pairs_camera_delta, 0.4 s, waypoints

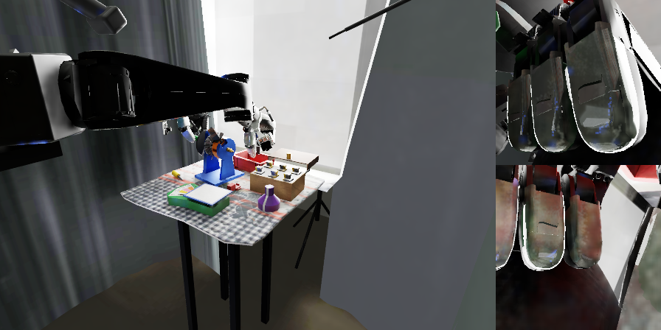R 29 -45 1066, -54 59 60, -56 29 -78, 25, tips 52 98 65, 58 51 72, 21 78 1, 33 77 -15, 45 76 -30. L -180 -90 1009, 49 76 -43, 71 -5 71, 15, tips 30 -100 66, 31 -62 74, 12 -85 1, 27 -83 -11, 43 -81 -24. Camera 416, 0 -93 -37

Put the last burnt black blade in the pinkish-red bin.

R: position x=-15 y=-92 z=-51 rotation rx=+21.6 ry=-22.7 rz=+3.8 grip=+6 thumb thumb_x=+0 thumb_y=+0 thumb_z=+0 index index_x=+0 index_y=+1 index_z=+0 | L: position x=-1 y=+2 z=+0 rotation rx=+0.0 ry=+0.0 rz=+0.1 grip=-15 thumb thumb_x=+0 thumb_y=+0 thumb_z=+0
